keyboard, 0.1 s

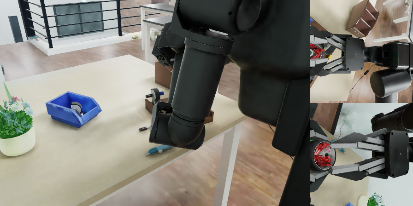R 108 386 911, -49 36 -79, -85 0 53, 56. L 106 338 914, 35 64 68, 89 0 -46, 29. Camera 551, 0 47 88, 100 0 0

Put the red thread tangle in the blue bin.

R> x41 L> d1 f1 w1 x1
